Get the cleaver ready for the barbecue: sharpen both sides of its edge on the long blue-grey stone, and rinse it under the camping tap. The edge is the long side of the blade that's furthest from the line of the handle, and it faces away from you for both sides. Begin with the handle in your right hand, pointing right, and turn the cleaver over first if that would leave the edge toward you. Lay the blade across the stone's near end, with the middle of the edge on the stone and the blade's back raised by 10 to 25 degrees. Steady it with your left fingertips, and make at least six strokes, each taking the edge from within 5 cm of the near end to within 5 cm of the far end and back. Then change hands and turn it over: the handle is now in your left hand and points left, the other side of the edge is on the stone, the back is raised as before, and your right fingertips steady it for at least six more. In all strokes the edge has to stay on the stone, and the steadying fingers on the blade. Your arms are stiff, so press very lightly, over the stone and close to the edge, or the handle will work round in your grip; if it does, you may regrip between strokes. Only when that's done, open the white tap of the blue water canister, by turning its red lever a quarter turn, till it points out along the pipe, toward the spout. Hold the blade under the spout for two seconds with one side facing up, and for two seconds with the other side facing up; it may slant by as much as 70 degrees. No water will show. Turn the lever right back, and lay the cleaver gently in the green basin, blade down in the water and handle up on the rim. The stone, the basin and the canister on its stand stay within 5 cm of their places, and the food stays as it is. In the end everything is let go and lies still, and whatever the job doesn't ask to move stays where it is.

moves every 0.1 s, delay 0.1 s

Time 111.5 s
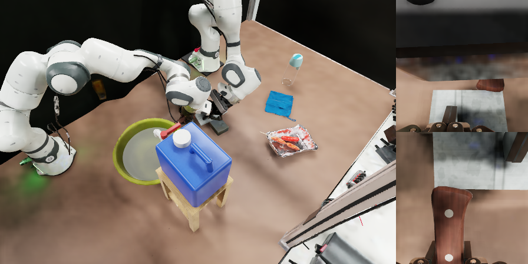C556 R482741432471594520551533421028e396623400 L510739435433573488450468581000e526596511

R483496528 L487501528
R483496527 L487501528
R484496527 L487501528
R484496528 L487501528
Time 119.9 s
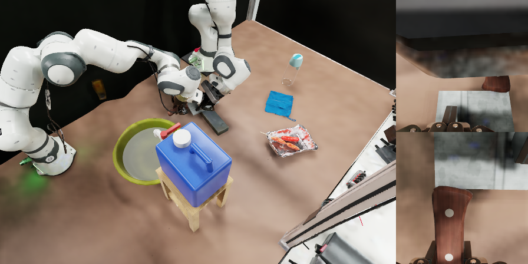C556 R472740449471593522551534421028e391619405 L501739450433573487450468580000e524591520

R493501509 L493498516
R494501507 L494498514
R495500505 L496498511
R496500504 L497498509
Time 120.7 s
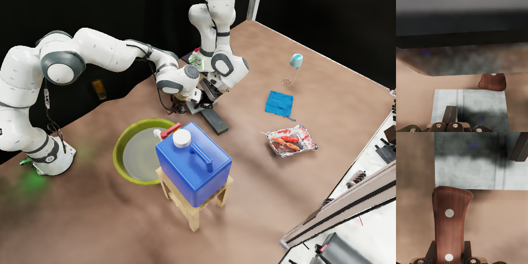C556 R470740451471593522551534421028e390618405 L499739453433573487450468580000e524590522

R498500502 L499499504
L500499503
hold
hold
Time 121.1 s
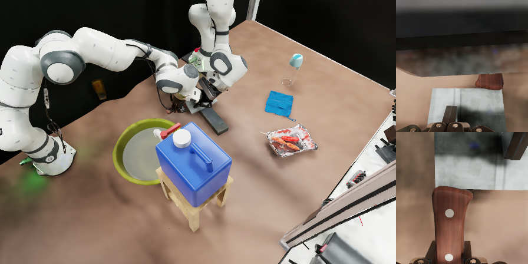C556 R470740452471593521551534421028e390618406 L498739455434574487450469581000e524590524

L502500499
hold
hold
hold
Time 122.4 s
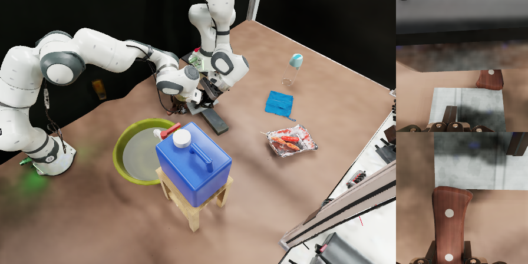C556 R471740449471593522550534420028e390618404 L500737452434574485449471581000e524590524

R521502469 L516507475503502501500
R521502470500497501490 L516508475503502501500
R522503472500497501490 L517508475503502501500
R523504472499496501490 L517509475503501501500
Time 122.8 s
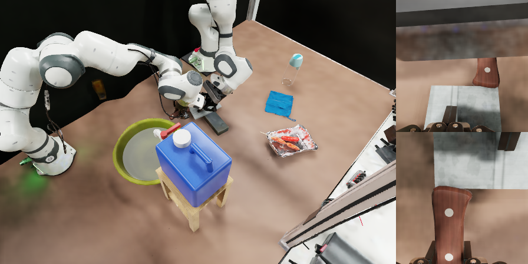C556 R475740441472593523549535420028e392618401 L504737445435574485449472581000e524591521

R524505473499496501490 L517509475503501502500
R524506472499496501490 L518509475504501502500
R524507472498496501490 L518509476504501502500
R524507471498496501490 L518509476504502502500
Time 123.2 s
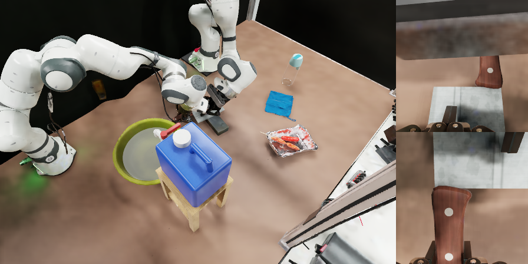C556 R479739435472593524549535420028e394620399 L508737438435574484448472581000e525593516

R524507470498496501490 L518509476503502501500
R524507469498496501490 L518509476503502501500
R523508469498496501490 L518510477504501501500
R523508469497496501490 L517510478504501502500
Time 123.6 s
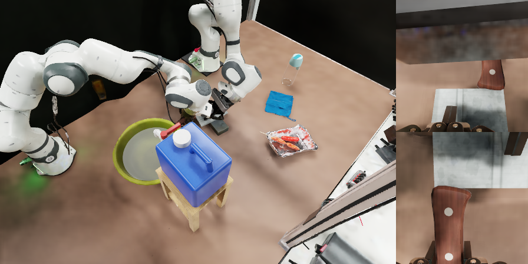C556 R484739429472593525549536420028e396622397 L513737431435575484448472581000e526596512

R519507474497496501490 L515510482504501502500
R516507479497496501490 L513510485504502502500
R512506486497496501490 L510511492504502502500
R508506491497496501490 L507511497504502502500
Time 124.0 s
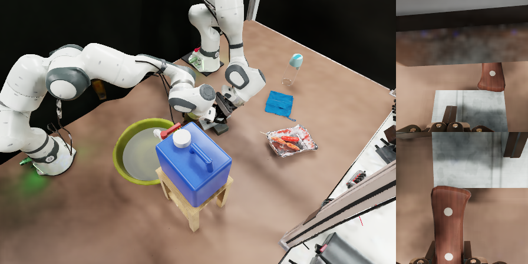C556 R487739423472593525548536420028e398624395 L516737425435574484448472581000e527598509

R505505495497496501490 L504511502504501502500
R503505498497496501490 L502510505503501501500
R500504502497496501490 L500508508503501501500
R498503506497496501490 L498507510503501501500
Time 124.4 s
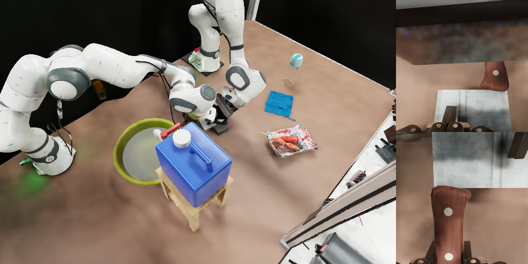C556 R487739423472593525549536420028e398625395 L516738425435574485448471581000e527599508

R495503509497496501490 L495507515503501501500
R493503510497497501490 L492506518503501501500
R491503512497497501490 L489504521
R489502513497498501490 L487501523
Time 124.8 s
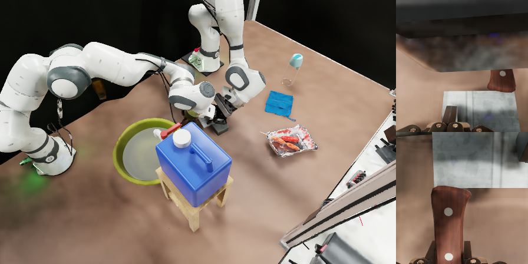C556 R486739427471593524550536421028e398625397 L515739427435574486449470580000e527599508

R487502514497498500490 L487500524
R486501514 L487500525
R486500515 L487500524
R486500515 L487500524
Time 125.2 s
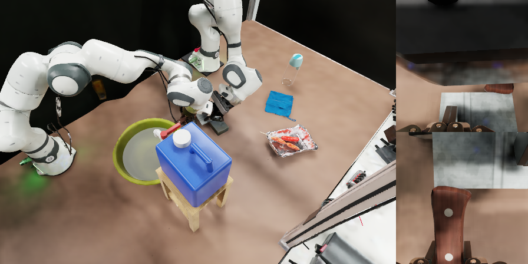C556 R483740433471593523551535421028e397624399 L512739433434574488449468580000e526597510

R486499515 L487500524
R486499515 L487500524
R486499516 L487500524
R486499516 L487499523
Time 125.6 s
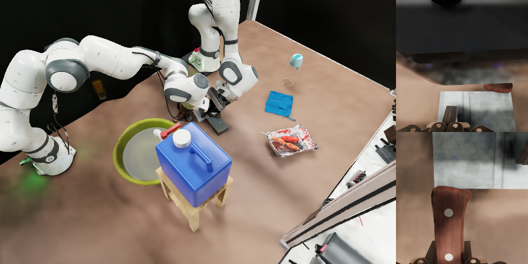C556 R479740438470593522551535421028e395622401 L508739439434574488449468580000e525595514

R487499516 L487499523
R487499516 L487499523
R487499517 L487500523
R488499516 L488500522
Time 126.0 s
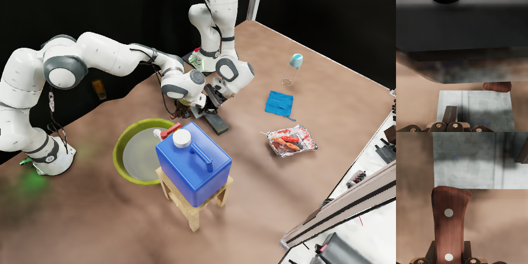C556 R475740443470593522551535421028e393620403 L504739445434574488449468580000e524593517

R491499512 L491500517
R492500510 L493500516
R494500508 L494499514
R494500507 L494499512
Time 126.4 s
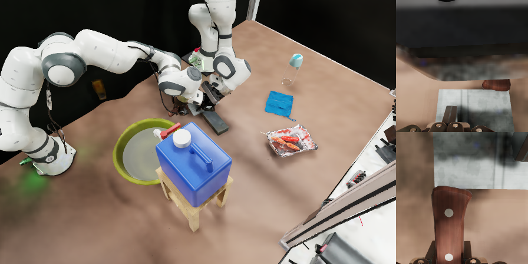C556 R472740448470593521551534421028e391619405 L502739449434574488449468580000e524591520

R495500507 L494499511
R495500507 L494499510
R495501508 L494499510
R495501509 L494499510
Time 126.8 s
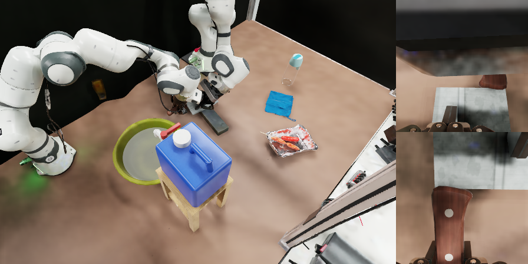C556 R471740450470593521551534421028e390619405 L500739452434574488449468580000e524591522

R496501507 L495499508
R498500504 L497499506
R499500502 L498499503
L499500502
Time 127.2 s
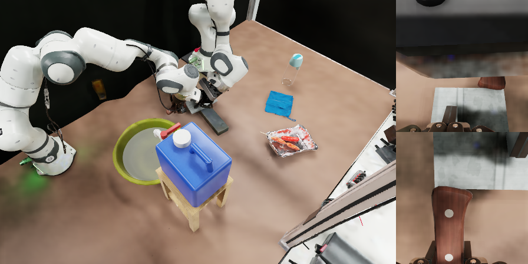C556 R470741451470593521552534421028e390619406 L499739454434574488449468580000e523590523

hold
hold
hold
hold
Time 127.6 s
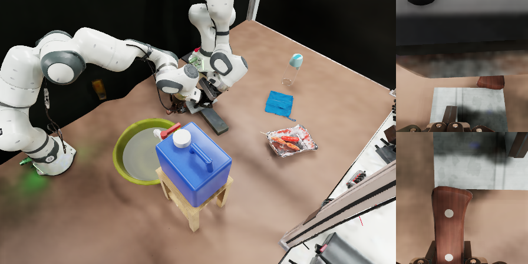C556 R470741451471593521552534421028e390619406 L499739454434574488449468580000e523590524

hold
hold
hold
hold
hold
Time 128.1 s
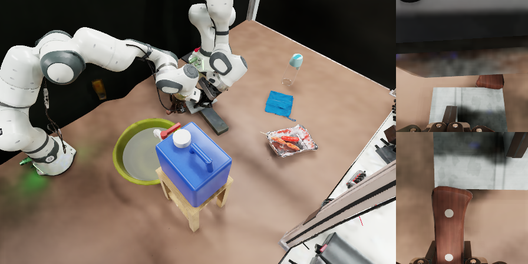C556 R470741451471593521552534421028e390618406 L498739455434574488449469580000e523590524

hold
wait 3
R502499499501501501490 L500500499
R502499498 L500501498
R505500493 L502501495
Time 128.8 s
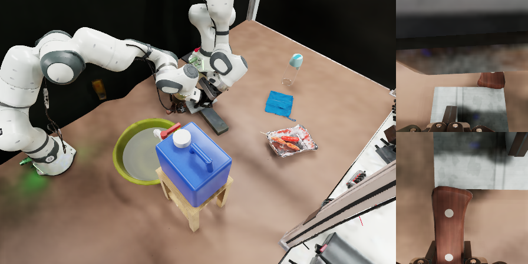C556 R470740452471593521551534421028e390618406 L499739454434574487449469580000e524590524

R508501489 L504502492
R511501482 L507502487
R514502478 L510502482
R517502473 L513503477
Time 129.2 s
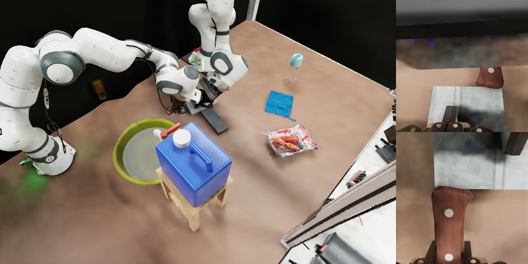C556 R471740450471593522550534420028e390618405 L500738453434574486449470580000e524590524

R519502471 L515505475
R520502470 L516507474502502501500
R520503470500497501490 L517508474503502501500
R520504471499497502490 L517509474504502501500
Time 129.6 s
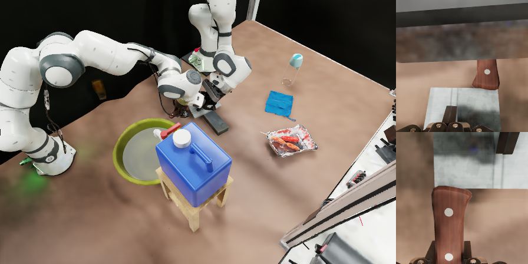C556 R475740443472593524549535420028e391618402 L503737447435574484449472581000e525591522

R520506472499496502490 L517509474504501501500
R521507472499496502490 L517510474504501501500
R521509471499496502490 L517510474504501501500
R521509470498496502490 L517510475505501500500
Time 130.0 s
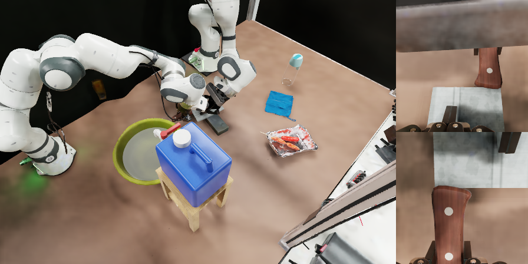C556 R479738437473593524548535420028e393619399 L508737440434574484449472581000e526593518

R521510469498496502490 L517510475505501500500
R521510469498496502490 L517510475505501500500
R521510469498495502490 L517510475505501501500
R520510469498495502490 L517510476505501501500
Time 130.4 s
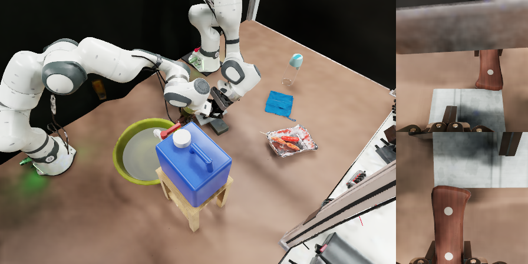C556 R483738430473593525548535420028e395621397 L512737433434574484449472581000e527595513

R520509469498495502490 L517511476505501500500
R517509473497495502490 L515511480505502500500
R514509477497495503490 L512511484505502500500
R509509484497495503490 L508511490505502500500
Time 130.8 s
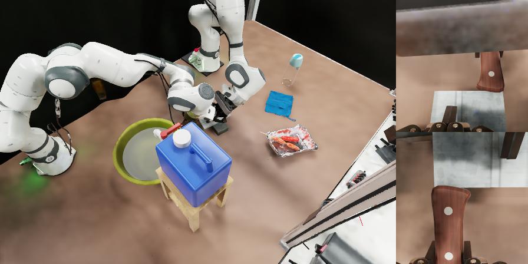C556 R487738424473593526548536420028e398624395 L515737427434574484449472581000e528598510

R505509490497495502490 L506512496505501500500
R502509494497496502490 L503511501505501500500
R499508497497496502490 L501511504505501500500
R497508501497496502490 L499509507504501500500
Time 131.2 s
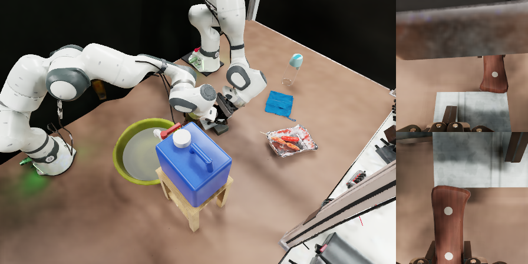C556 R488738424473593526548536420028e398625395 L516737425434574484449472581000e528599508

R494507505497496502490 L497509510504501500500
R492507508497496502490 L495508514504501500500
R490506510497496502490 L492507517504501500500
R487506511497497502490 L489505519503501500500
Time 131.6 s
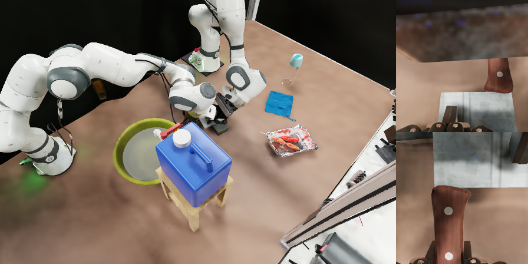C556 R487738426472593525549536421028e398625396 L516738427434574485449471581000e528599508

R486506512497498502490 L487502521
R484505513497498502490 L486501523
R484504514497499501490 L485501524
R483503514 L486501524
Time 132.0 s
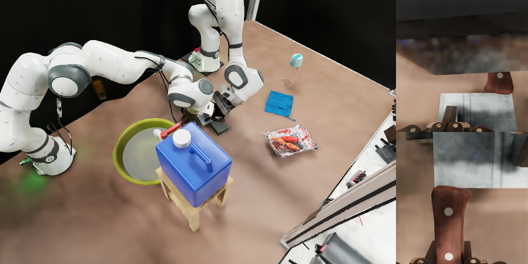C556 R485739431471593524550536421028e397624398 L513739432433573487450469581000e527598510

R483503514 L486501523
R482502515 L486501523
R483502515 L487501523
R483502515 L487501523
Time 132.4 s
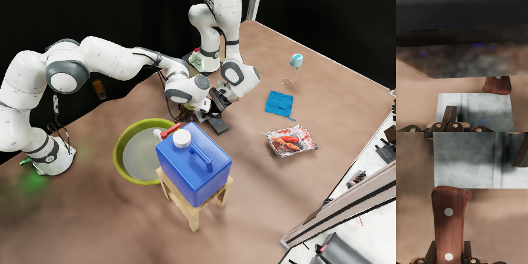C556 R481739437471593523550535421028e395622400 L509739438433573487450468581000e526595513

R483502515 L487501523
R483502515 L487501522
R484502515 L487501522
R484501515 L487501522
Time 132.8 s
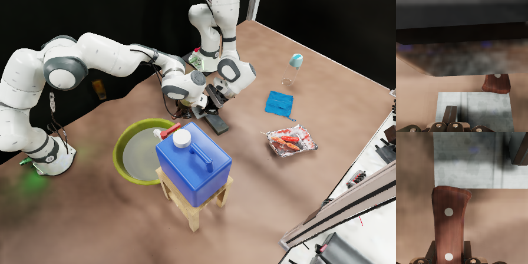C556 R477739443471593523550535421028e393621402 L505739443433573487450468581000e526593517

R485501515 L487501522
R488501511 L490502517
R489502509 L491501515
R491502507 L492501513
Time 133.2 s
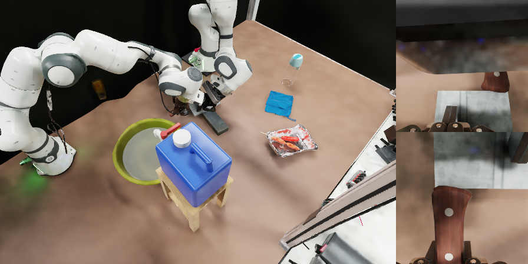C556 R474739447471593522550535421028e391619404 L502739449433573487450468581000e525592520

R491502506 L493501511
R492502506 L493501510
R492503506 L493501510
R493503506 L493501510
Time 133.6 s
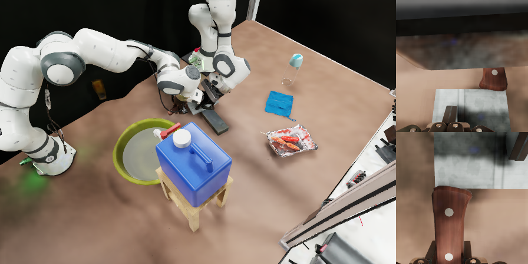C556 R472739450471593522550534421028e391619405 L501739452433573487450468581000e524591522

R493503507 L493500510
R494503505 L494500508
R495503503 L496500505
R496502501 L497500502
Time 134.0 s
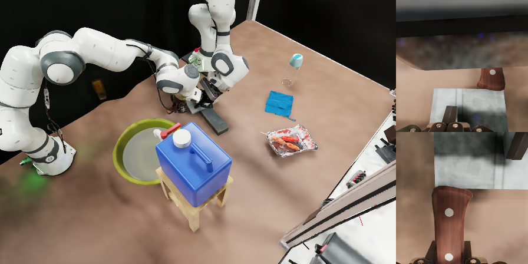C556 R471740452471593522550534421028e390618405 L499738454433573487450468581000e524590523

R497502500 L498501501
R497502499 L498501500
R497502499 L498501500
R497502499 L498501500
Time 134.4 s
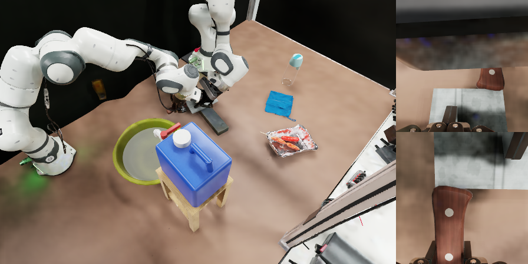C556 R470740452471593522550534421028e390618405 L499738454433573487450469581000e524590524

R498502499
R498502499
hold
L502500500
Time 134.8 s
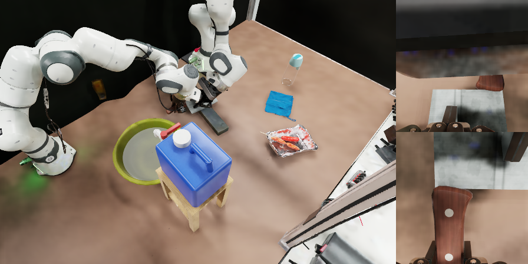C556 R470740452471593522550535421028e390618406 L498739454434574487450469581000e523590524

hold
hold
hold
hold
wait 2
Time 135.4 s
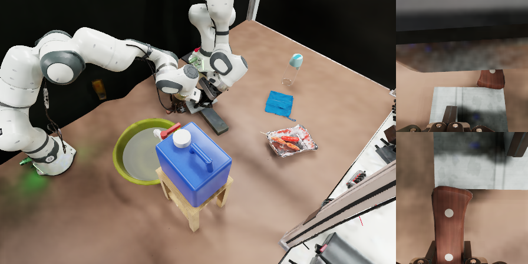C556 R470740452471593522550535421028e390618405 L499739454434574487450469581000e523590524

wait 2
R501496507506505503490 L503494501
R502492515511511505490 L506488501
R503489521515516507490 L509482502
R504487522518518508490 L510479504
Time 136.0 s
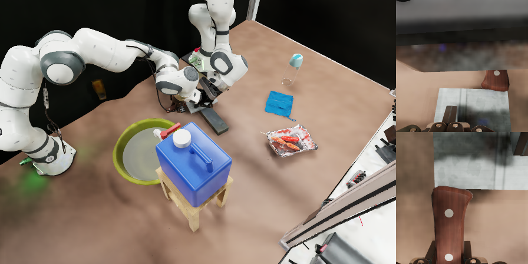C556 R469740455470591529544540420028e390618405 L499738454434574487449470581000e524589525

R505485522519519508490 L510476506
R506484522519519507490 L510476507
R506484521519519506490 L512476508
R507484520519520504490 L514476509
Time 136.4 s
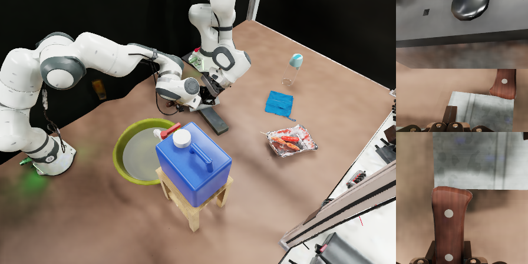C556 R470736462471581551525558423028e392618401 L502732454435575486449470581000e525587531

R508485519519520503490 L517476512
R509485518519520501490 L519476514
R509485516519520500490 L522476517
R510484514519520499490 L525476519
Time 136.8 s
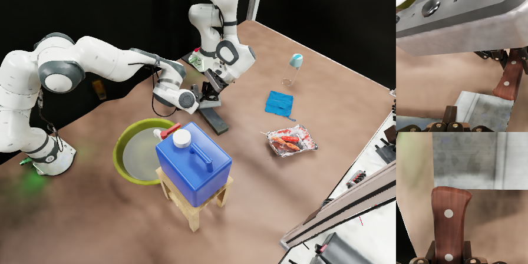C556 R472733469480567572506574433028e393617397 L507726456435575487449470581000e527585538

R510484513519519498490 L527476521
R511483512519519497490 L528476521
R511481508518519495490 L525475520501500502500
R510479504517519493490 L523474518500499503500
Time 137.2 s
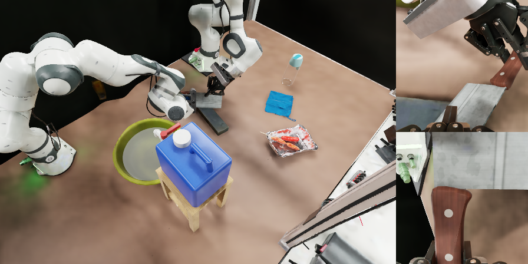C556 R475729474496551586494586449028e393616393 L514720460434574487449470581000e529584546

R508474495515518489490 L515471513499497506500
R506468487512517486490 L509469508498495508500
R504459476508515481490 L499465501497493512514
R502451468505513477490 L492462494496491516510
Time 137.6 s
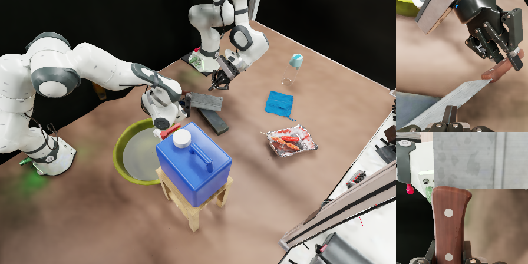C556 R476726474516536592492593465028e391613389 L518713463431570483448469580002e530583554

R501444462500511474490 L484460485494488519520
R500439460497510472490 L479459479493486521511
R500436462495509471490 L477459475492486522524
R500436463494509470490 L475459473492487522514
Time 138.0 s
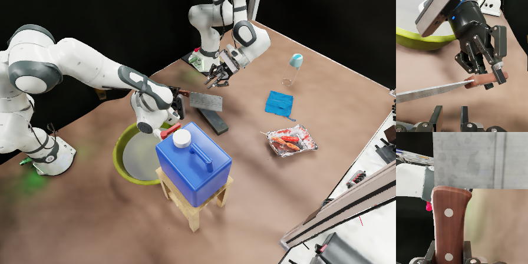C556 R478715463535530589507594466028e383604385 L513701458422555470445462575023e531583560

R501437464492508470490 L475459472491487522526
R502438462491508470490 L476459471491487522518
R504437460491509470490 L477459471491487522525
R506436458491509470490 L478458472491486522519
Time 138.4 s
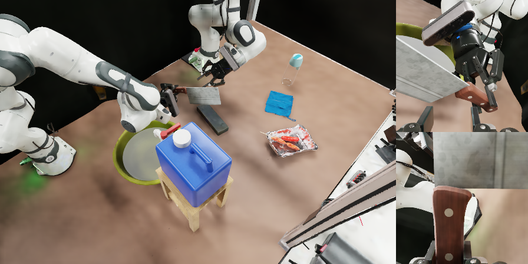C556 R478702453549525583527586458028e371595382 L504689450417533455445455570047e531584561

R506435457492509470490 L479458473491486521510
R506434458492509469490 L479458475491486521500
R505436461493509470490 L478459476492487519500
R504437464494508471490 L477461476493488518500
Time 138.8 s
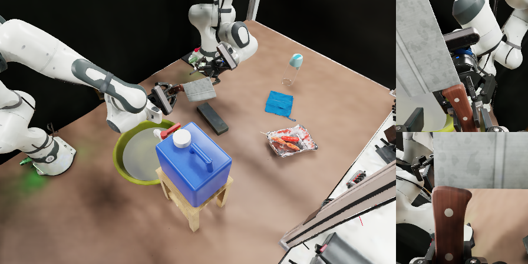C556 R479688441563519575542573447028e359589380 L497677441419509442447447566062e531584561

R503448474495506477490 L480471479494492513500
R503459483497503483490 L484481482495495507500
R504468492498502487490 L489490485496496503500
R505473496499501489490 L493495486497497501500
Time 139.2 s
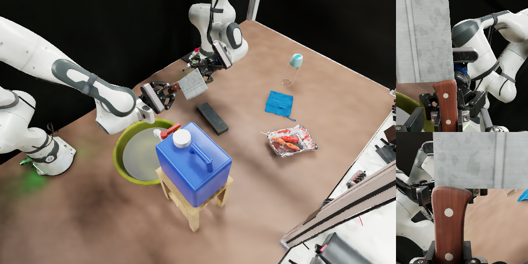C556 R478679433570512570550562440028e350586379 L490668436424495435450442564062e532584562

R507475497500501490490 L494497487498497501500
R507476498500500491490 L494498487
R508475497500500491490 L494499487
R508474497500500491490 L494500486498498499500
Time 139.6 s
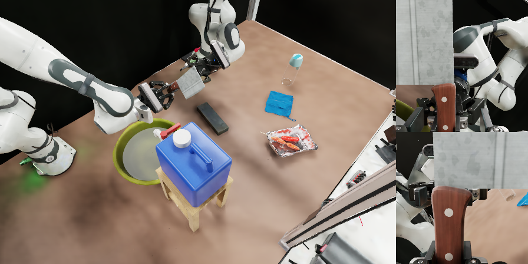C556 R478678432571511569551560438028e349586379 L488666435425492434450441563062e531584561

R508474497501500491490 L496500486498498499500
R507476498501500492490 L497502487498499498500
R507477498501500492490 L499503488498499498500
R507478498501500492490 L500504488498499498500
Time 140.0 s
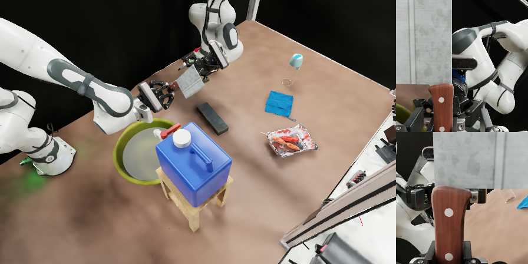C556 R478677432571510569552559438028e348586379 L487665434426491433451440563062e531584561

R508478499501500492490 L501504488498499498500
R507481498501500494490 L500504489498499498500
R506487499500500496490 L500505490
R504493500 L500504492
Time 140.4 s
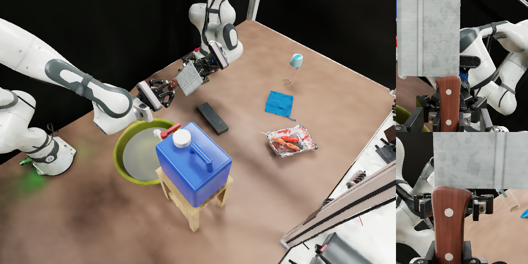C556 R479673431572505569555557439028e348586379 L487665433426491433450441564062e531583560

R504498501 L501503495
R503501502 L502501498
R503502502 L502499501
R503503502 L502498502
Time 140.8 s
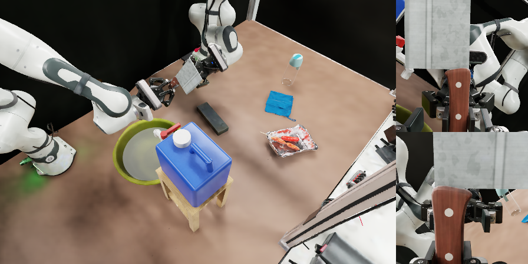C556 R479671431572504569556556438028e347585378 L486666431426491433449442564062e530583556

R502503502 L502497503
R502504502 L502497503
R502504502 L502497503
R502504502 L501497503
R502503501 L500498503
R501502501 L500498503
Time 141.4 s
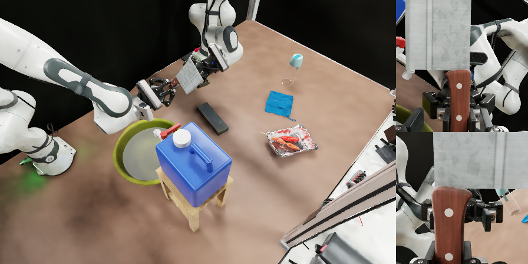C556 R480671431572504569556556438028e347586378 L487666430426491433449442564062e530583556

L500498503
L500499503
L500500503
L499501502
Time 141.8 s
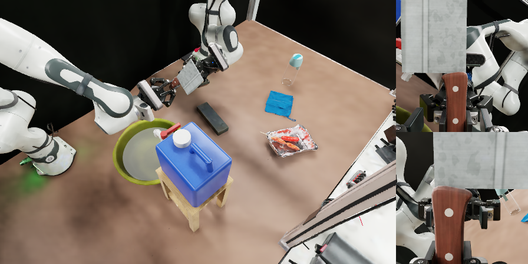C556 R480672431572505569556556438028e348586378 L487665431427491433449443564062e530583557

hold
hold
hold
hold
